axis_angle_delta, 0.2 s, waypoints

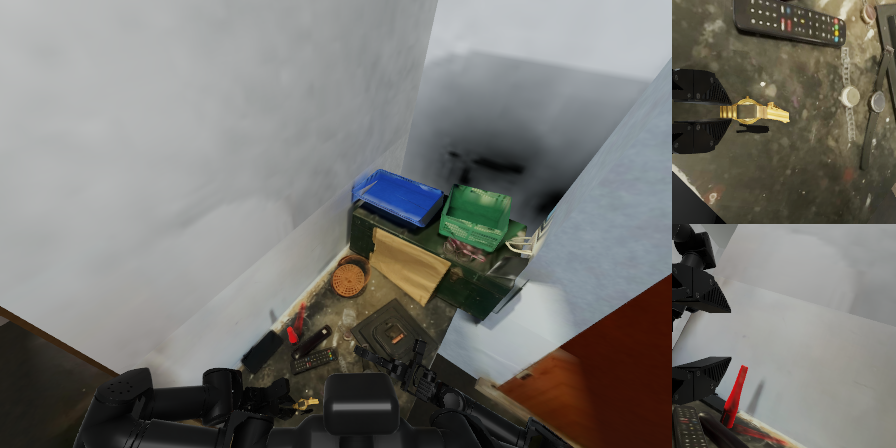R 300 -42 208, 38 91 18, 42 0 -91, 54. L 169 195 27, 12 -45 -89, -96 -27 1, 17. Camera -61 54 1200, 70 -2 -71, -2 -100 1

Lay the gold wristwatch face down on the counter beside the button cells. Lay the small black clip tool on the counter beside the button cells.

right rotation: 0.87 0.29 0.41 0.1; gripper: 5.4
left position: -0.1 0.1 -0.5; rotation: 0.95 0.28 -0.15 0.3; gripper: 0.0
